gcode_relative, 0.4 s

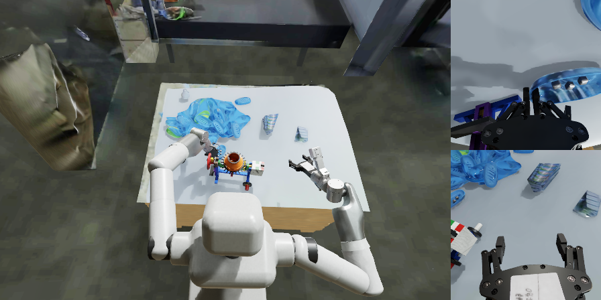R 437 -321 237, 81 35 -47, 38 -92 -2, 69. L 541 88 23, -2 -28 -96, 89 -44 11, 4. Camera -122 19 1243, 51 1 -86, 3 -100 1

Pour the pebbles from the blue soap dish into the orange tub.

T1 G91 G1 X0.0 Y0.0 Z0.0 A0.0 B0.0 C0.0 S69.8
T2 G91 G1 X-0.2 Y0.7 Z28.0 A0.0 B0.0 C0.0 S0.0
